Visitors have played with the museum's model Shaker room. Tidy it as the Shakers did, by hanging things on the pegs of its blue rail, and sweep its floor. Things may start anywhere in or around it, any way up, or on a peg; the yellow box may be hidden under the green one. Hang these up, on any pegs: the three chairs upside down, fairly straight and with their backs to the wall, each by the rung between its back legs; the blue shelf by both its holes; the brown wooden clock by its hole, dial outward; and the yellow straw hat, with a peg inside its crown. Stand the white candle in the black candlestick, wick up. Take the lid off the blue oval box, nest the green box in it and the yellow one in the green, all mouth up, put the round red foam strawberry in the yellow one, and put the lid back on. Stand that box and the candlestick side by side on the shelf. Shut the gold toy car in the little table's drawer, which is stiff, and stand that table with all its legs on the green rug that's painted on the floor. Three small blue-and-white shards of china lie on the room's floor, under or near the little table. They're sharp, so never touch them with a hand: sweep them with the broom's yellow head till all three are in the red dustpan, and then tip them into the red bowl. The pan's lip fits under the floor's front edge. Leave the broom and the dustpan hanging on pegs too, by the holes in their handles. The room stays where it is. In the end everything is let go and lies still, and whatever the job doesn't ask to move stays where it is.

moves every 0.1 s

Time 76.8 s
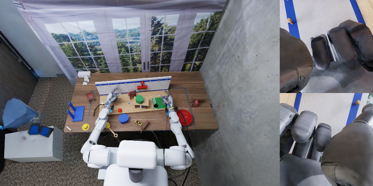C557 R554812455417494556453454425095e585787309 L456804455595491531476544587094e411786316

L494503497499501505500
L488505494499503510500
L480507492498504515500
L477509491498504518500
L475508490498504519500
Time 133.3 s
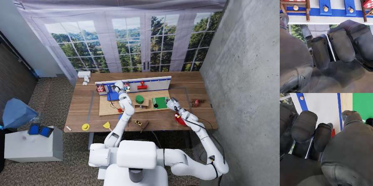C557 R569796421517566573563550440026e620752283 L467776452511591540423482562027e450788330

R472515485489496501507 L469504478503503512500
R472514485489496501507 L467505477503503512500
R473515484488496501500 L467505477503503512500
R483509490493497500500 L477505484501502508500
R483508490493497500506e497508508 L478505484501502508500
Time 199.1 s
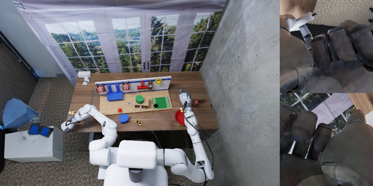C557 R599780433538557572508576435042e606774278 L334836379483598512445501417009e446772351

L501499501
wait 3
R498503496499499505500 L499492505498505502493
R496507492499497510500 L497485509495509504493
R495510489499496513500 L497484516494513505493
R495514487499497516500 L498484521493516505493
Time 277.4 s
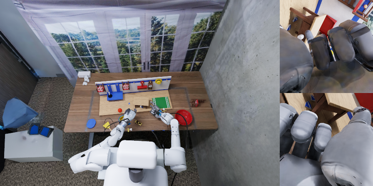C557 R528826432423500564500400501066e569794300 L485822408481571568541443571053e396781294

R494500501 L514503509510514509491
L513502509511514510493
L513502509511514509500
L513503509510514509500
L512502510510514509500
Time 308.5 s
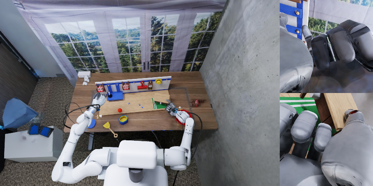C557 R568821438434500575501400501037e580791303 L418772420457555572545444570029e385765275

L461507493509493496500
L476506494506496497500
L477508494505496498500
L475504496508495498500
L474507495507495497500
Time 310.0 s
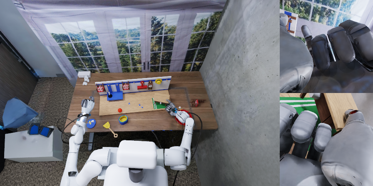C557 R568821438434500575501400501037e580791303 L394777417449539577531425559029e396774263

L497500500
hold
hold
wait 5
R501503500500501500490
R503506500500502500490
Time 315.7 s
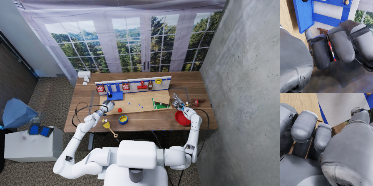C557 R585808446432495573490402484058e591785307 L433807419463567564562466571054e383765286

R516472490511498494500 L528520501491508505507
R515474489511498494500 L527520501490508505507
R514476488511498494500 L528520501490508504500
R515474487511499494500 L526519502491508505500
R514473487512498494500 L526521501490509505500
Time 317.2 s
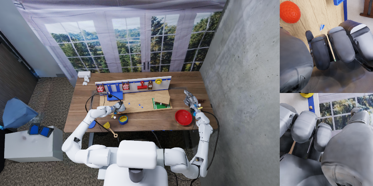C557 R599771432422478559472429436058e600780285 L454826419467581550581496559061e387766315

R505493496503500498500 L498501500
R504493496503499498500 L498501500
R504494496503499498500 L498501500
R505494497503500499500 L498501499
R505495497502500499500 L498501499
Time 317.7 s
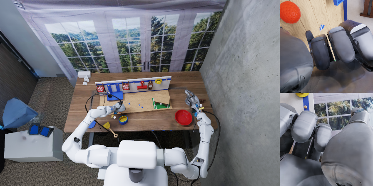C557 R601768430421476556471433432058e601779284 L454826419467581549581496559061e387766315

R504495497502500498500 L499501499
R504497498
R502498499
hold
hold
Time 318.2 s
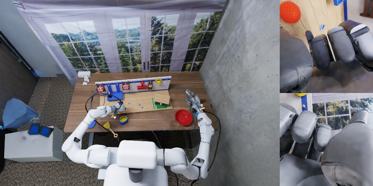C557 R602767430421477556470434431058e601779284 L454827419467581549581497559061e388766315

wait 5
L495509506
L492518512
L492519512
L496515509
L500509504500500500480
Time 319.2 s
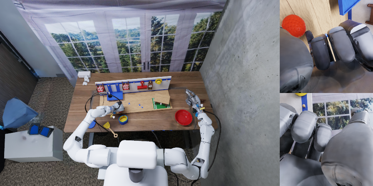C557 R602767430420477556470434431058e601779284 L450834422467580549581497559056e389767317

L504505500500500500480
L504502499500500500460
L503501500500500500460
L502500500500500499476
L502500500501500499476
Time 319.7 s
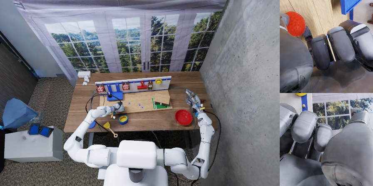C557 R602767430420477556470434431058e601779284 L451835422467580549581497559026e389767317

L501500501501500500476
L501493500
L501484500
L500476502
L499474503
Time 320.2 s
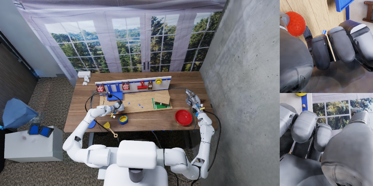C557 R602767430420477556470434431058e601779284 L452829422467581549581497559026e388766317

L499483503
L499493503
hold
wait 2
L506492489500503500490
L512485478500507499490
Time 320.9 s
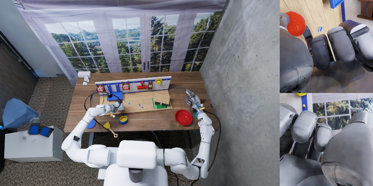C557 R602767430420477556470434431058e601779284 L453824419468580551582497557026e387764317

L508490483500505500490
L508494481500505501490
L512494476500506500490
L513494475500506499490
L509497479500505500490
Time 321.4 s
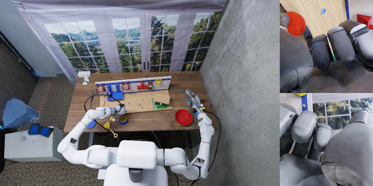C557 R602767430420477556470434431058e601779284 L458820409474580554588496548026e383760312

L505499488
L505500490500502500490
L506501489500502500490
L506501489499503500490
L505501491
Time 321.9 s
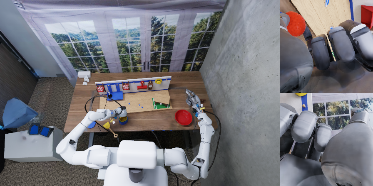C557 R602767430420477556470434431058e601779284 L461820404476580554590497544026e382759310

L504501493500502500490
L504501493
L503501493500502500490
L503501493
L502501495
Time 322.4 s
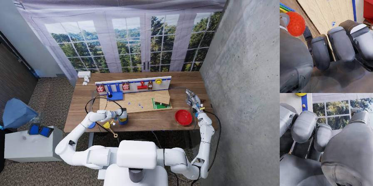C557 R602767430420477556470434431058e601779284 L462820400477580555591497542026e381759309

L501501498
hold
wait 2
L500502500
L501505499500501500490
L502508497
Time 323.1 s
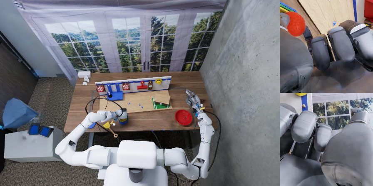C557 R602767430420477556470434431058e601779284 L462821400477580555591497541026e381759309

L503509497
L503506498
L503505498
L502506499
L502508499
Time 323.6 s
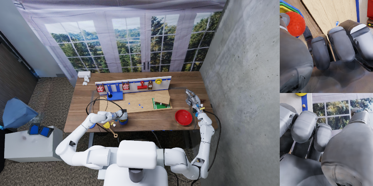C557 R602767430420477556470434431058e601779284 L462824400477580555591498541025e382760308

L502509499
L502508499
L502508498
L502508499
L502509499
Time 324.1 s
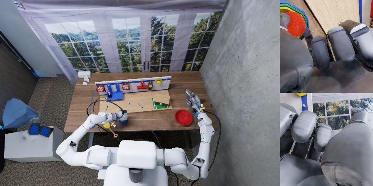C557 R602767430420477556470434431058e601779284 L462828400477580555591498541025e382761308

L502505499
L502502499
L502501499
L502501499
L502500499
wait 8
L500501500500501499526
L500501500500501499526
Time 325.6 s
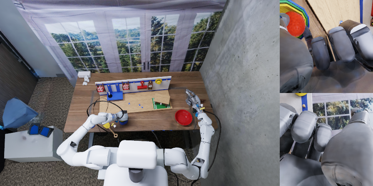C557 R602767430420477556470434431058e601779284 L463829399479581555592496540034e383762308

L498501500500500501520
L498501500
hold
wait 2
L497498502500499500508
L496497504500499501508
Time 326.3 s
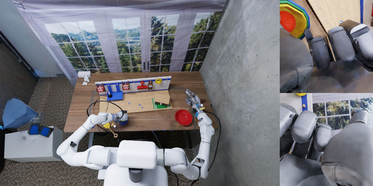C557 R602767430420477556470434431058e601779284 L463829399478581555591497541051e383761307

L499489498
L503482491
L504481489499499497500
L502483489498497494500
L495491494495494490500
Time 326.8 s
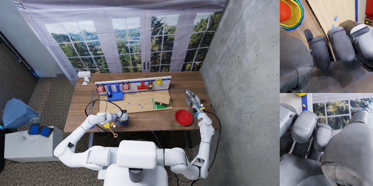C557 R602767430420477556470434431058e601779284 L465821395482584552590492544053e380758305

L492499497493492487500
L485506502492490486500
L483507501492491485500
L480509502492490486500
L478509502493489486500
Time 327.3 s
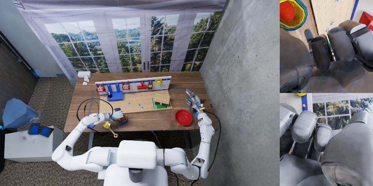C557 R602767430420477556470434431058e601779284 L458822396498592538578477559053e380758298

L478510501493488486500
L476511500493488486500
L476510499493488486500
L475510498493487486500
L474510497494487487508
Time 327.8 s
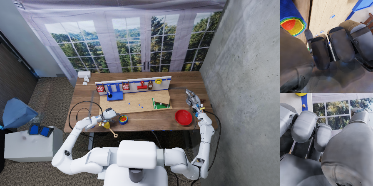C557 R602767430420477556470434431058e601779284 L447826396516595528556468576055e381761291

L474510496494487487508
L474509495494486487508
L473508495494485488505
L473508494494485489506
L473507494494485489505
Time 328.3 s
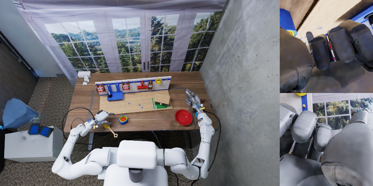C557 R602767430420477556470434431058e601779284 L435828395530592524528467590067e383764282

L473507494494484489506
L473507494495484489505
L473507492495484490506
L473506492494484491505
L474505492494483491507
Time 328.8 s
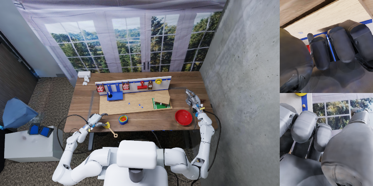C557 R602767430420477556470434431058e601779284 L422830393540588525495474597076e386766272

L475505492495483492505
L476505491495483492506
L476504492495483492505
L476504492495482493506
L476504492495482494505
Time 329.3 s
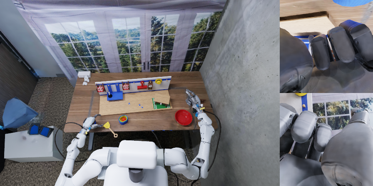C557 R602767430420477556470434431058e601779284 L409832391543585531463486592086e392768259

L478503491495482495506
L478502492495482495505
L480502492495482496500
L480502492495482497500
L482501492496482497500
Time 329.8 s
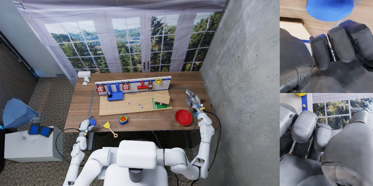C557 R602767430420477556470434431058e601779284 L398834388537586536434497575091e400769249

L482501492496481498500
L484502492496481499500
L487503492497482499500e517508494
L494501496499489499500e508504498
L496501498498490499500
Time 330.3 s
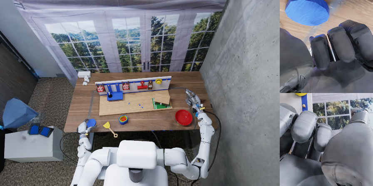C557 R602767430420477556470434431058e601779284 L390835384526588540415501553091e408773245

L492502497497488500500
L495501498498490500500
L496501499499490500500
L495502500499489500500
L497503500498490500500
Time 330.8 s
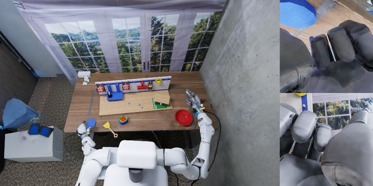C557 R602767430420477556470434431058e601779284 L386837382518590540406503535091e414778248

L499501501499493500500
L500502503499492501500
L498505502498489501500
L503503504499493500500
L504499504
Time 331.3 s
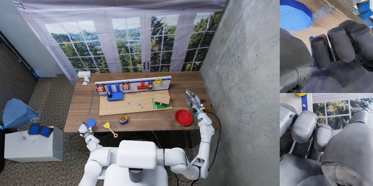C557 R602767430420477556470434431058e601779284 L385839383511591539403502523091e418783253

L501498502
hold
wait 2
L500509505
L502519509
L503521510
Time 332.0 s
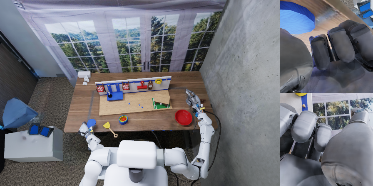C557 R602767430420477556470434431058e601779284 L386843385510591539403502522091e419785255

L503518508
L502508506500500499489
L501501503500500499489
L500498502500500500460
L500500500500500500460
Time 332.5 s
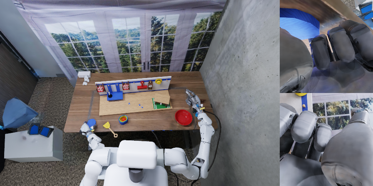C557 R602767430420477556470434431058e601779284 L386845387511591540403502522077e420787257

L499501500500500500460
L500500500500500500460
L499500500500500500460
L499493499
L499485499
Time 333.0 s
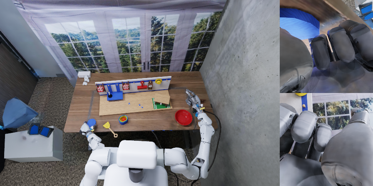C557 R602767430420477556470434431058e601779284 L387844387512591540403503522077e419786257

L499478500
L499475500
L499484500
L498494500
hold
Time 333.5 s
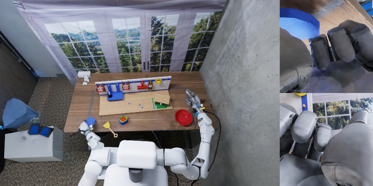C557 R602767430420477556470434431058e601779284 L386837387511591540403502522077e417785256

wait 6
L510493502500505500490
L519486504501510499490
L528484506502512499490
L532489504502511499490
L534492504502511499490
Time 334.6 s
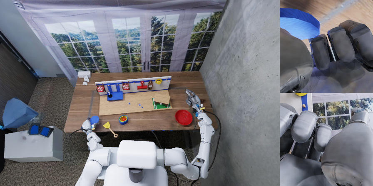C557 R602767430420477556470434431058e601779284 L398831389519590539408503538077e413781253

L535494504501511499490
L536495505501511499490
L537494506502511499490
L537494505502511498490
L537494504502511498490
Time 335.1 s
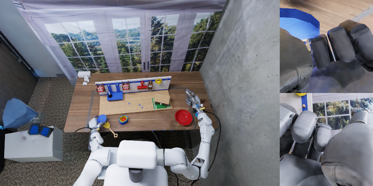C557 R602767430420477556470434431058e601779284 L415828391529588537417504555077e410779252

L536495504502510499490
L537495504501510499490
L538494505502511498490
L538492507503512498490
L536493505502511498490
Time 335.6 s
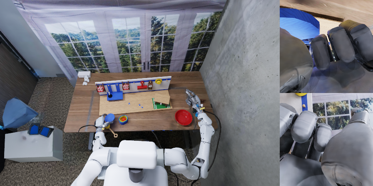C557 R602767430420477556470434431058e601779284 L434826393538586534428504570077e407778253

L536494505502511498490
L537493505502511498490
L535495505502511499490
L530496504502510499490
L524497503502508499490
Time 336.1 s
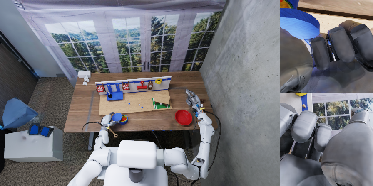C557 R602767430420477556470434431058e601779284 L450823394546584528442504581077e404778257

L519498503502506499490
L516498503501505499490e493499508
L512500502501505499490e492499508
L509501502501505500490
L507503502501504500490
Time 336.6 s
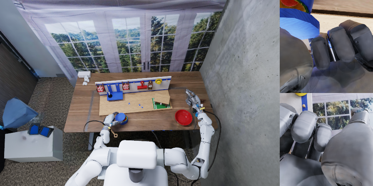C557 R602767430420477556470434431058e601779284 L456824394549583525450504586077e401777260

L508502502501504500490
L508502502501504500490
L508502502501503500490
L506501501
L503500501
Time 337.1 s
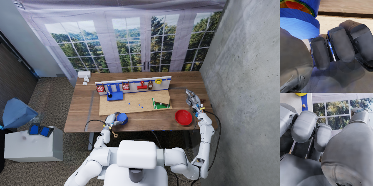C557 R602767430420477556470434431059e601779284 L459825395550583523454503589077e401778262

L501499501
L501498501
L501498501
L501498501
L501498501
L501498501
L501498501
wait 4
L501503500
L501506500
L500509499500499499490
L500508499
